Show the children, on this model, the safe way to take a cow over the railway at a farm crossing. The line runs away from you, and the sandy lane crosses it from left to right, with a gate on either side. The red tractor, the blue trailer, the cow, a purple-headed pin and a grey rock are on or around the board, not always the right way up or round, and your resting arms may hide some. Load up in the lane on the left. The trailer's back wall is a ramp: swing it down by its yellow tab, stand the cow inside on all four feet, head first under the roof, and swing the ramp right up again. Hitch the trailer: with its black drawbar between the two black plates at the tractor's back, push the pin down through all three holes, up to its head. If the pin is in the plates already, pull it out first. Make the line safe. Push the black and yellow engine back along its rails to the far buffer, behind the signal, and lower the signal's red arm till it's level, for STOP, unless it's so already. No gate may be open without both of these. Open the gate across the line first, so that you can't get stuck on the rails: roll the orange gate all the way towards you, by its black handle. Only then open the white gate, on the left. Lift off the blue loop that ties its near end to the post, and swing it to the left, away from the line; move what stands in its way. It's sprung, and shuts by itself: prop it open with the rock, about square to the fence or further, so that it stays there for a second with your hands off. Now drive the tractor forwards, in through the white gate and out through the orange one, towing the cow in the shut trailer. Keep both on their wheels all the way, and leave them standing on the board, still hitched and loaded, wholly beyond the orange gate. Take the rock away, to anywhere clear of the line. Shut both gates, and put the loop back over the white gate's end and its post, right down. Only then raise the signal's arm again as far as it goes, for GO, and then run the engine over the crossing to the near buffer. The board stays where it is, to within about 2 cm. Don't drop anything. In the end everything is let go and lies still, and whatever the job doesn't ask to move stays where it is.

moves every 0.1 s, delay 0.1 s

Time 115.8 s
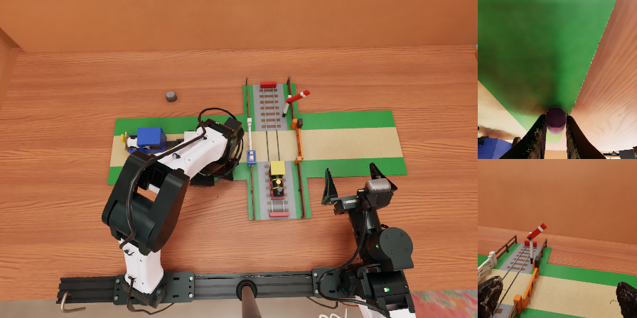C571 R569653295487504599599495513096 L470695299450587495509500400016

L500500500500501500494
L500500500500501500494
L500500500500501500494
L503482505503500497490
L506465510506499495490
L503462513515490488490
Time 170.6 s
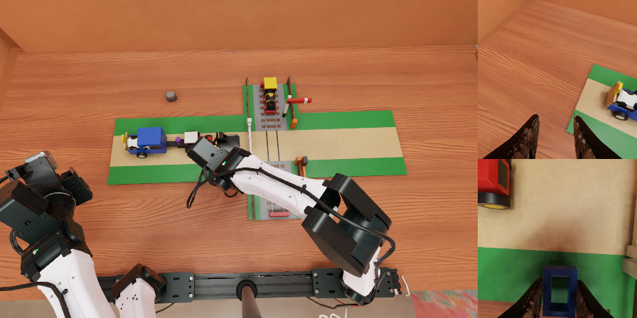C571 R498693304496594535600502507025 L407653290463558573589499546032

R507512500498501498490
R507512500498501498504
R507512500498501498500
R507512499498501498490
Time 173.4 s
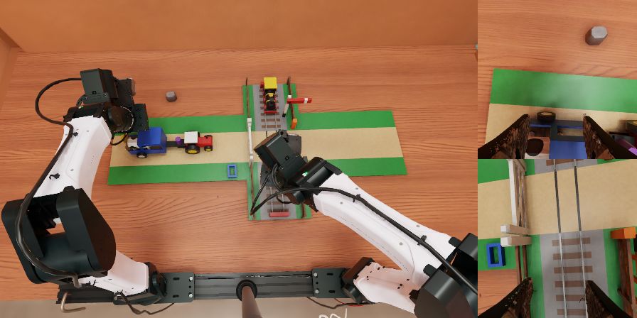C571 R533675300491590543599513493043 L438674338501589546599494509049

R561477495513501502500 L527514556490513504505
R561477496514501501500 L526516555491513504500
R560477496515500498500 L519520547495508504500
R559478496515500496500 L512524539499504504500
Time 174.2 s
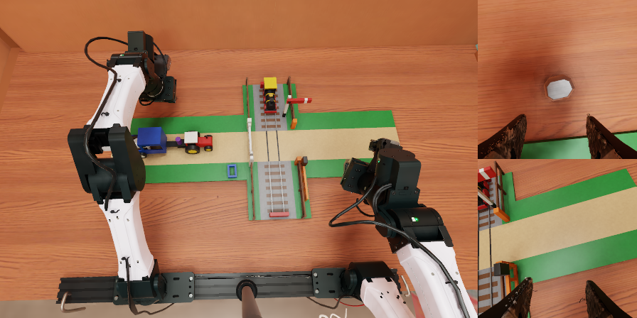C571 R581662299506573568597513478043 L450686362506595531600496494054

R553478497513496486500 L498499505
R552478497513496485500 L498499505
R528485499509493489500 L499500504
R504492500504490494500 L499500504
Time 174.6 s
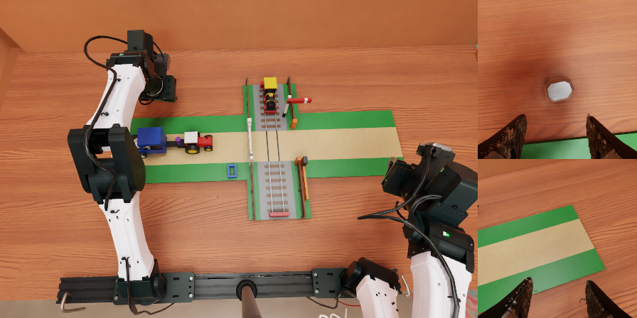C571 R604655299522561576595503470043 L450685362506595532600496494054

R490496502502490497500 L498500504
R491496502503493499500 L499500504
R493496501502495499500 L499500504
R494496501502496500500 L499500504
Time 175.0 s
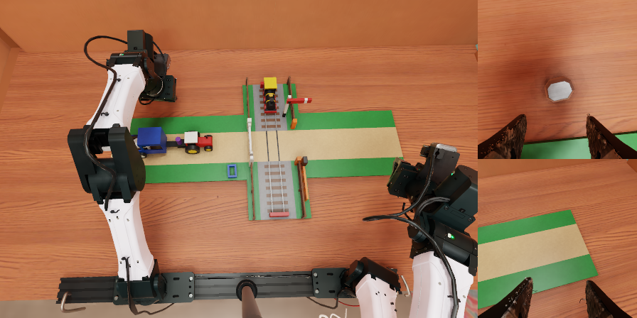C571 R604655299519560578597500476043 L450685362506595532600496494054

R495495501503497500500 L499500504
R495495501503497500500 L499500504
R495496501503497500500 L499501502
R495496501503497500500 L500502500
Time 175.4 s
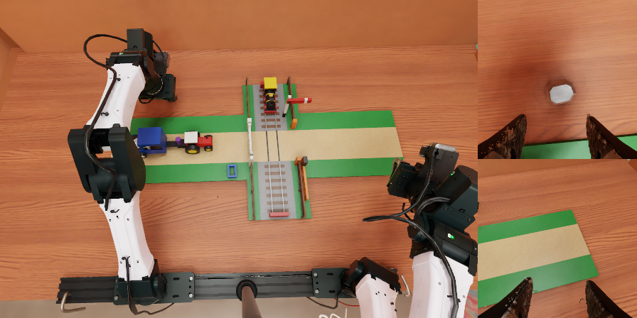C571 R604655299519560578597500477043 L449685363505594533600497494054

R495496501502498500500 L501503500
R495495500502498500500 L501503500
R496495500502498500500 L501503500
R496495501502498500500 L501502500
R496495501503498500500 L501502500
R496495501503498500500 L501502500
R495495500502498500500
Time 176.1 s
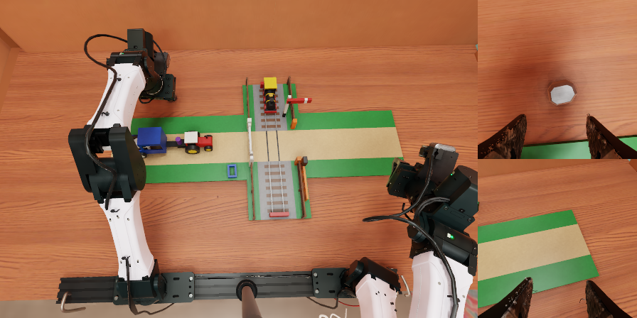C571 R604655299519560578597500477043 L449685363504594533600497494055

R495495500502498500500
R496495500502498500500
R496495500502498500500
R495495500502498500500
R495495501502498500500
R496495500502498500500
R496495500502498500500
R495495500502498500500
R495495501502498500500 L502512498498495501500
R496495500502498500500 L505525497497489501500
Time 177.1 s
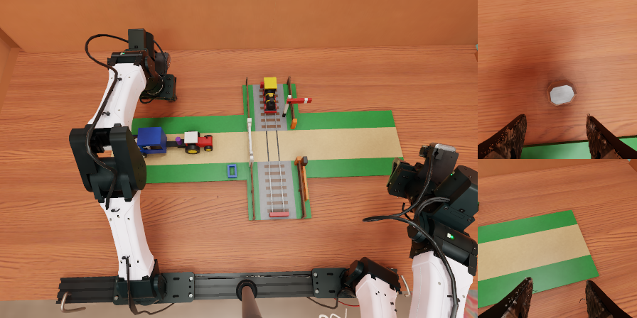C571 R604655299519560578597500477043 L449685363504595532600498494055

R496495500502498500500 L506525505499486501500
R495495501502498500500 L505522511501484500500
R495495500502498500500 L500521510501488500500
R496495500502498500500 L496515511502491500500
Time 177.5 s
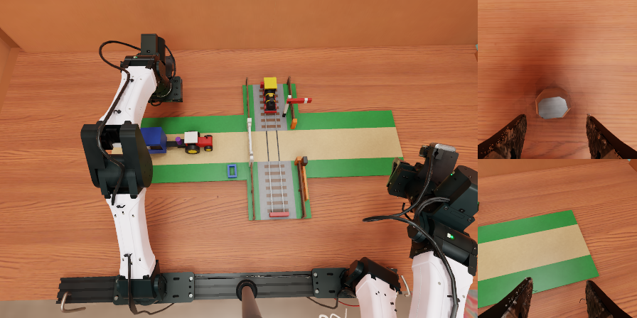C571 R604655299519560578597500477043 L452692365499595531600499505055

R496495501502498500500 L495509510503495500500
R495495500502498500500 L496506509503497500500
R495495500502498500500 L497503506502498500500
R496495500502498500500 L497502504
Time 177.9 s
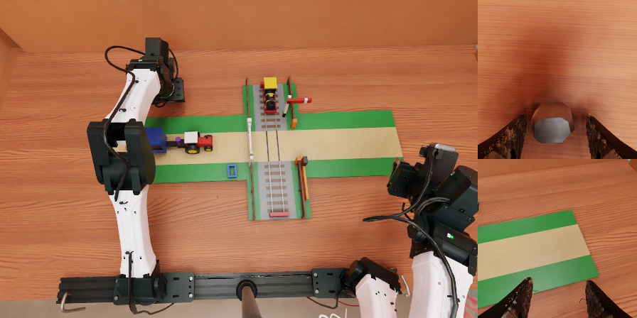C571 R604655299519560578597500477043 L451696367498595532600499510055

R496495500502498500500 L497500504
R495495500502498500500 L497499504
R495495501502498500500 L497499504502498500471
R496495500502498500500 L497499504502498500471
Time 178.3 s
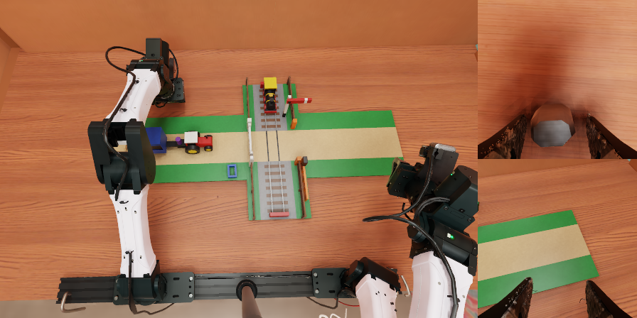C571 R604655299519560578597500477043 L451697367498595532600499510047

R496495500502498500500 L497499503502499500486
R495495500502498500500 L498499503502499500493
R495495500502498500500 L498499503501499500492
R495495500502498500500 L498499502501499500492
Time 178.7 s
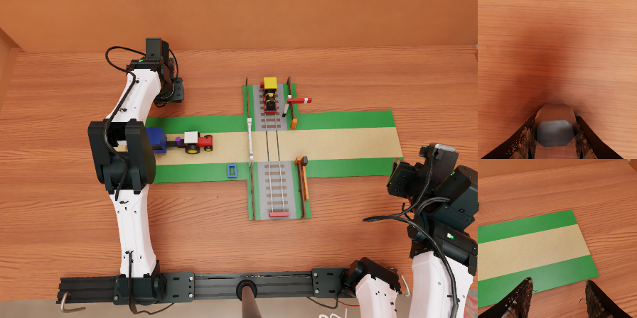C571 R604655299519560578597500477043 L451697368498595532599499510033

R496495500502498500500 L498482503503499500490
R496495501502498500500 L498466502503499500490
R496496501502498500500 L509465492502499500490
R496496501502498500500 L520465488503499500490
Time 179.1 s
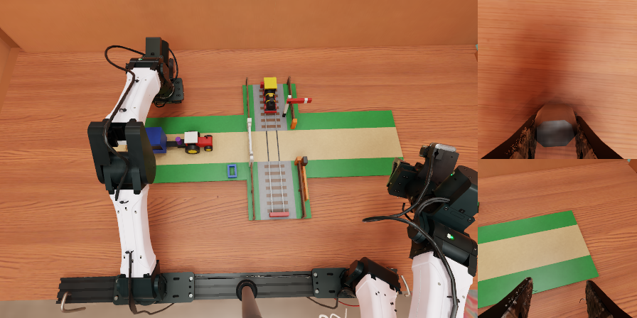C571 R604655299519559578597500477043 L451696366497595530599499510033

R496496500502498500500 L525468483503499500490
R496496501502498500500 L532464482505498499490
R496496501502498500500 L533461484506497499490
R496496501 L533461486507497499490
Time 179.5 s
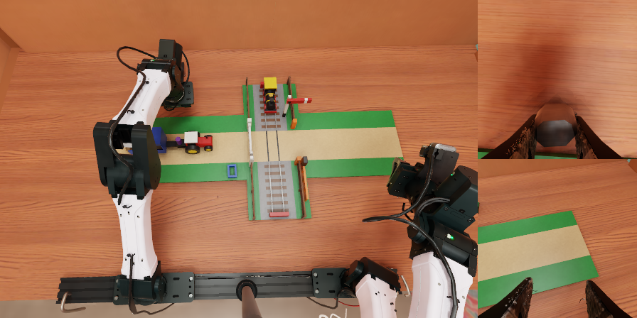C571 R604655299519559578597500477043 L461694360498596527600500509033

R496496501 L533462485507497499490
R496496501 L533464482506496499490
R496496501 L532465481506496499490
R496497501 L533466482506496498490
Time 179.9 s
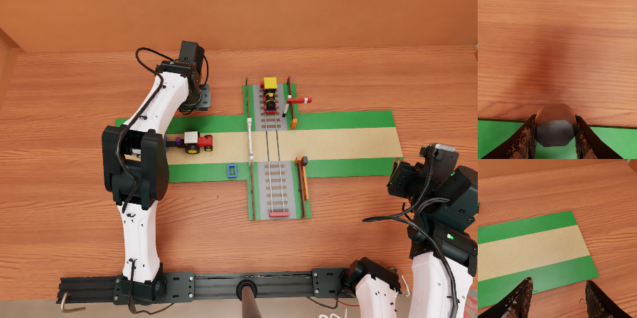C571 R604655299519559579597500477043 L474689355498596528600500509033

R496497501 L533466481506496498490
R497498500 L532466481506495498490
R498499500 L531467480505495499490
R498499500 L531467480505495499490
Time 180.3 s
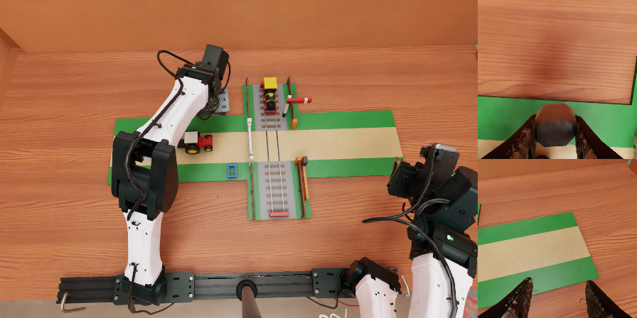C571 R604654299518558579597500478043 L487685350499596530600499509033

R497500500 L531467480505495498490
R497499500 L532464482506495497490
R498499500 L532461484507495497490
L533458487509495497490
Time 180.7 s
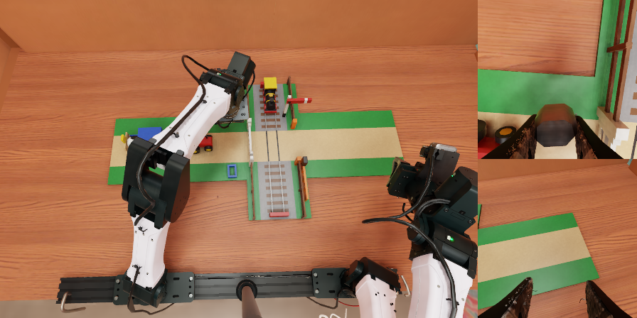C571 R603654299518558579598500478043 L498683343498596528599499510033

L523459496510496496490
R498500501 L523459496509496496490
R498500501 L525459492508496496490
L530459491508495496490
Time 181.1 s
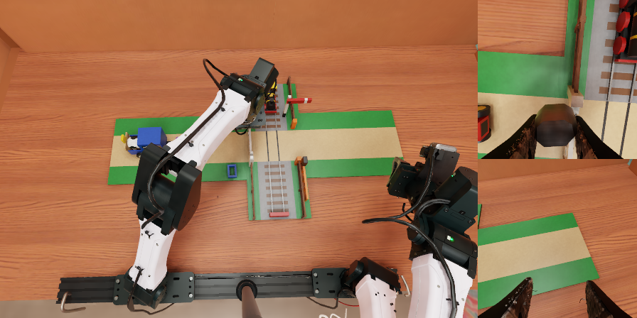C571 R603654299518558579598500478043 L510679337498596528599499511033

L524466493508496496490
L521479494506496497490
L515490494504496499490
L513493496504496499490
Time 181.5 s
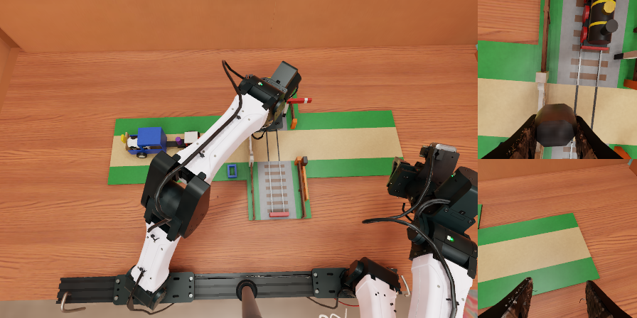C571 R603654299518558580598500478043 L520674333499595531599497512033

L511496498504497500490
L506503499502497500490
L501506503502497501490
L498506505502497501490
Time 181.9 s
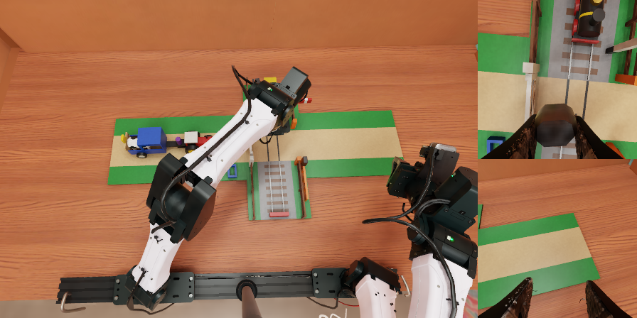C571 R603654299518558580598500478043 L523675331499595531599497513033

L498506505503498501490
L498506504
L497507501
L495511498
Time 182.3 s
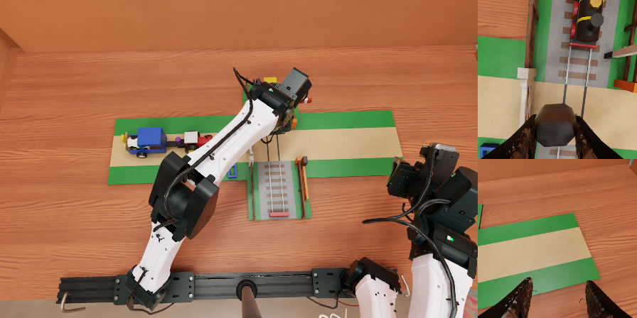C571 R603654299518558580598500478043 L524677333499594533599496514033

L495511498499499502490
L495507498
L495505499
L496503499
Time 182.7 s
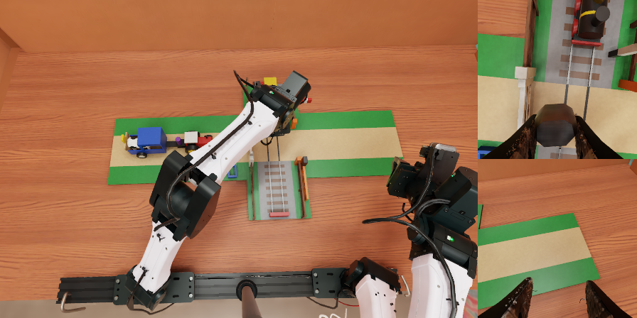C571 R603654299518558580598500478043 L524679332498595533599497514033

L496503499
L496503499
L496502499
L496502499
L496502499
L496502499
L496502499
L496502499
L496501499
L496501500
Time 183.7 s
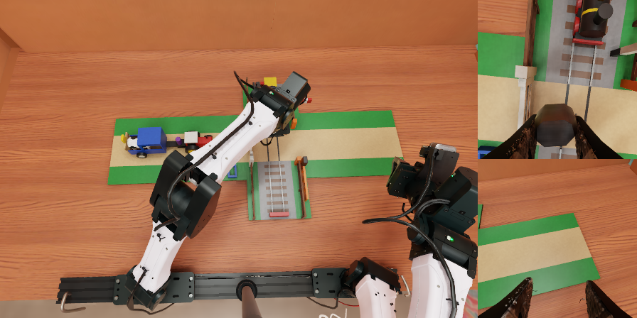C571 R603654299518558580598500478043 L524680332498595532599497514033

L497501500
L497500500
L497500500
L497500500
L497499501
L497499501
L498499501
L498499500
L498499500
L498499500
L498498501
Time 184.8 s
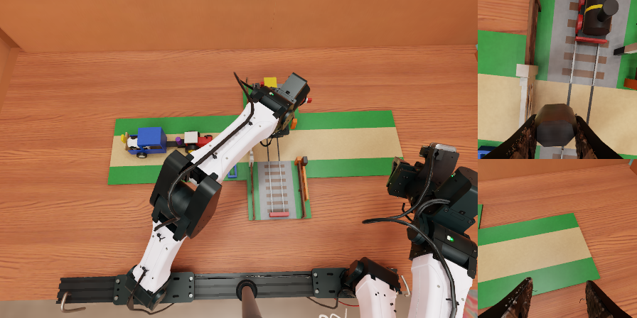C571 R603654299518558580598500478043 L523680332497595532599498514033

L498498501
L498497501
L498497501
L499504499
L500511498501499501490
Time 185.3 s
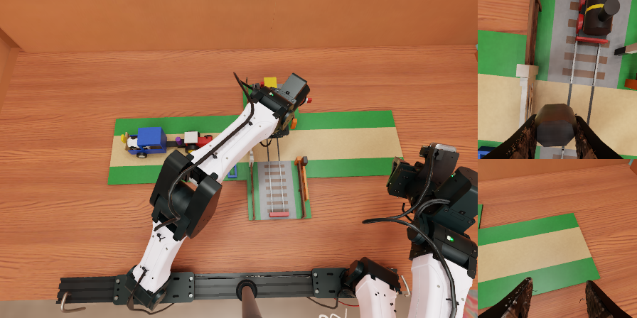C571 R603654299518558580598500478043 L523681332497595532599498514033

L500517496500498501490
L502519495
L501521496
L500521496
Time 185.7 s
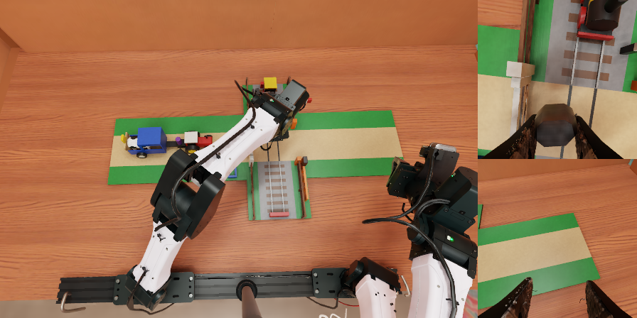C571 R603654299518558580598500478043 L524686331497594533599498516033

L493509499499501499490
L486499500499503497490
L481494497500506498490
L480486497501507497490
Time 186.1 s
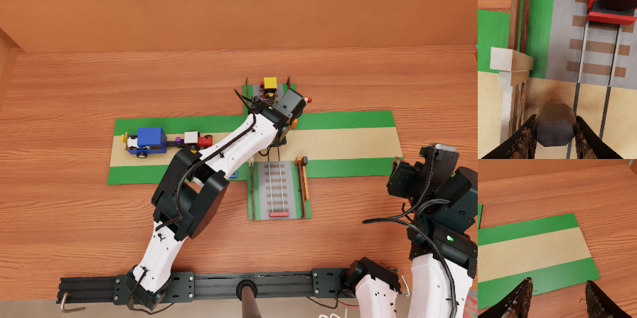C571 R603654299518558580598500478043 L522693330496595531599499514033

L477478495503510496490
L472481492502512497490
L468484493502514498490
L467485497502515499490
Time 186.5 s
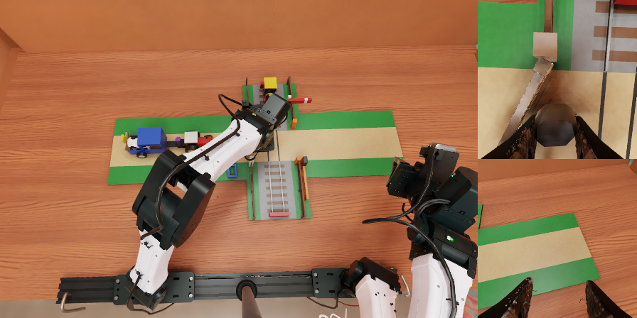C571 R603654299518558580598500478043 L516693327500595532600498507033

L467486503502515499490
L468486508503516498490
L470492513502516498490
L472498514500516499490
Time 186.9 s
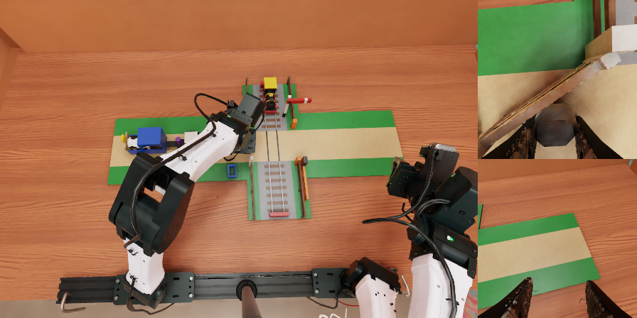C571 R603654299518558580598500478043 L504693327503595531600498494033

L479491522501516499490
L485484529503516498490
L487484531504514498490
L490486532504513497490
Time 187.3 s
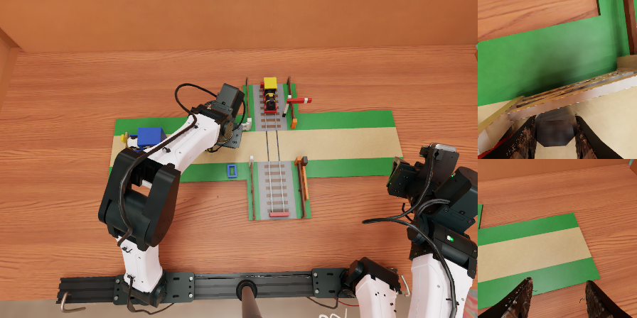C571 R603654299518558580598500478043 L495693332506595531598499482033

L496491527502512497490
L501493525501512497490
L504495522501510497490
L504495521502509497490
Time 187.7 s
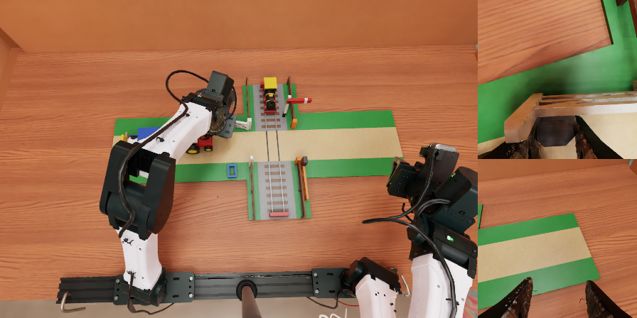C571 R603654299518558580598500478043 L492692340508595531596500473033

L503499514501507497490
L502502507500505497490
L502503504500503497490
L502503503500502496490
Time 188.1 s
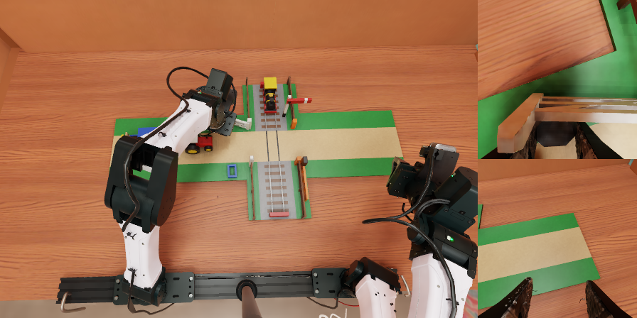C571 R603654299518558580598500478043 L492694342509595530595501469033

L501505502500502496490
L501506500499502497490
L500506498498502497490
L500505498498502497490
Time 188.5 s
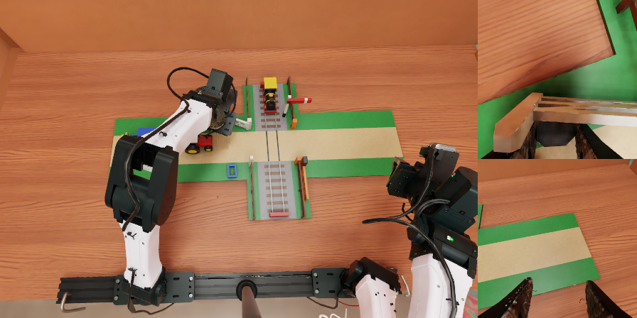C571 R603654299518558580598500478043 L493695342510595531595500468033

L503504498498502498490
L505504498499502499490
L506504498
L504503499
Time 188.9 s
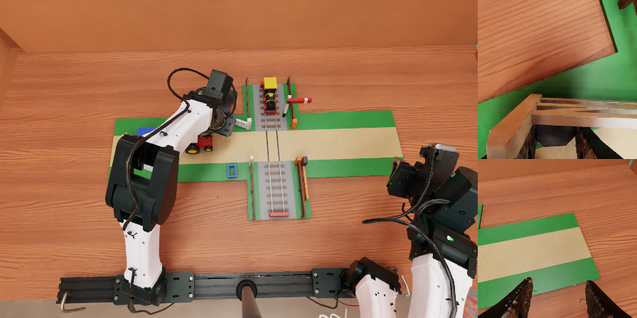C571 R603654299518558580598500478043 L493695342510595530595500468033

L504502499
L504502499
L504502499
L504502499
L504502499
L503502499
L503501499
L503501499
L503501499
L503502499
L503502499
L503501499
L503501499
L503501499
L503501499
L503501499
L503501499
L503501499
L502501499
hold
